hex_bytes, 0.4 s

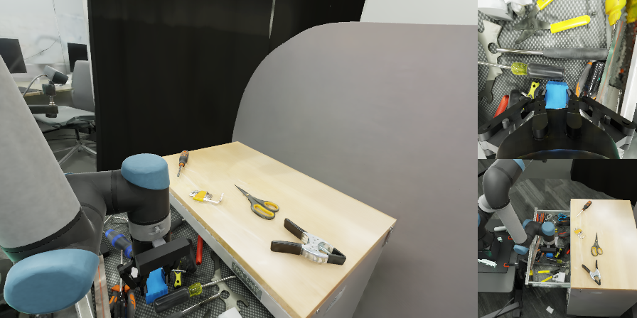R -144 484 365, 0 100 0, -79 0 -61, 36. Camera 390, 4 41 91, 100 -9 0

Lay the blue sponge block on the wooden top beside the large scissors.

7DB7FF75D7FEB87801FFF
